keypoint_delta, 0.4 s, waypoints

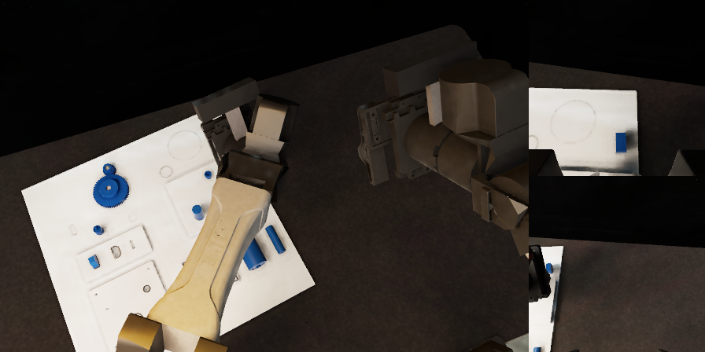R 173 536 262, -30 67 68, 91 -1 41, 73. L -49 704 328, -39 65 66, 87 2 50, 31. Camera 756, 1 93 37, 100 -1 0

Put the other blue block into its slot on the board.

R500500500500501500500501500 L501493503499495504507497509
